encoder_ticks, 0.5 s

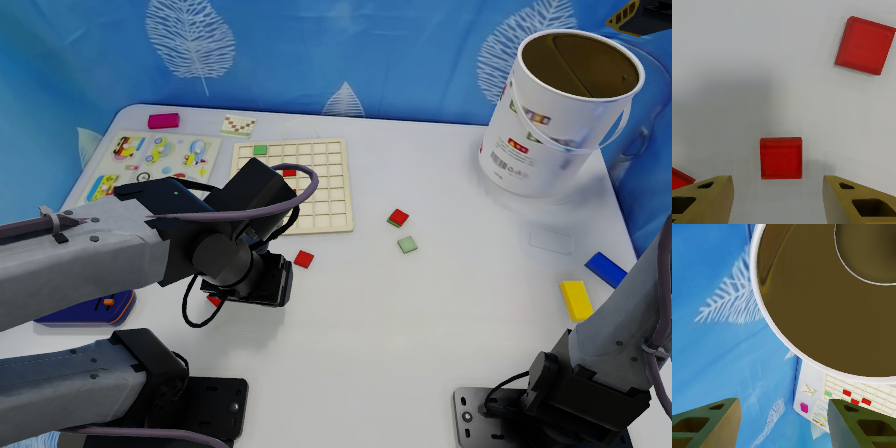R joints -22 112 132 -86 -30 69, 419 -308 300, 50 34 -80, -85 0 -53, 43. L joints -38 61 28 -44 -5 -31, 156 130 36, 24 -6 -97, -11 -99 4, 42. Camera -81 6 554, 55 3 -83, 4 -100 -1
1800,3327,3545,1066,1712,2833,43,1616,2738,2365,1546,1989,1693,42

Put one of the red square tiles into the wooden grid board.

1858,3122,3350,1087,1870,2391,45,1613,2738,2364,1549,1985,1689,42
